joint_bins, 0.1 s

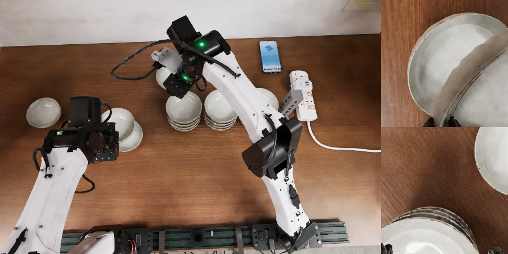R joints 31 137 142 -75 -12 -21, 441 64 174, 18 37 -91, 82 -57 -7, 52. L joints 1 76 55 -51 1 -89, 282 255 130, 30 0 -95, 95 0 30, 9. Camera 66 24 793, 36 0 -93, -4 -100 -1

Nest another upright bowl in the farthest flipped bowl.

124 132 132 129 126 148 141 127 128 127 128 127 127 0
